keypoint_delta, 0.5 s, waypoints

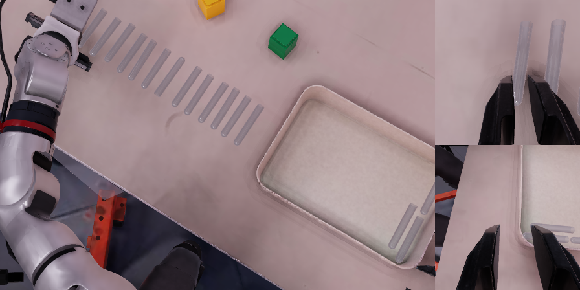R 259 824 37, -64 64 42, 45 -13 88, 28. L -229 906 428, 2 76 65, 88 30 -37, 14. Camera 922, 0 97 26, 100 0 0

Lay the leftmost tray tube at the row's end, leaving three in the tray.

R500500500498501496502500504 L501505500489494506513503496
